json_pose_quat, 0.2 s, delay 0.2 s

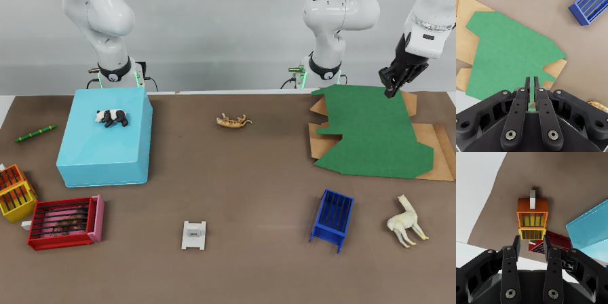R 450 -681 163, 48 33 -81, -58 82 -1, 39. L 435 421 288, 0 0 -100, 34 -94 0, 8. Camera 1052 -30 889, -59 4 -81, 4 100 2
{"right": {"position": [0.450, -0.681, 0.163], "rotation": [0.292, -0.291, 0.907, 0.087], "gripper": 0.039}, "left": {"position": [0.435, 0.421, 0.288], "rotation": [0.002, 0.985, 0.171, -0.001], "gripper": 0.008}}

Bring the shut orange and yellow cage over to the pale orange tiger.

{"right": {"position": [0.452, -0.682, 0.099], "rotation": [0.287, -0.292, 0.908, 0.090], "gripper": 0.038}, "left": {"gripper": 0.009}}
